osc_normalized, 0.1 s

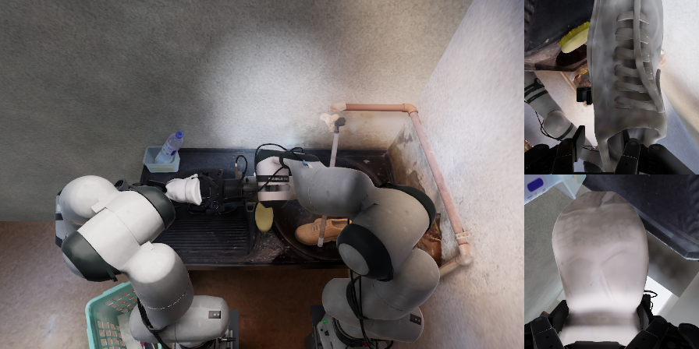R 397 254 204, 5 100 -8, -83 0 -56, 86. L 358 298 222, 3 -100 0, 83 2 56, 48. Camera -132 36 1102, 55 -2 -84, -5 -100 -1

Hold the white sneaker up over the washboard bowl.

[0.000, 0.000, 0.000, 0.000, 0.000, 0.000, -0.02, 0.001, -0.014, 0.001, 0.000, 0.000, 0.000, -0.09]
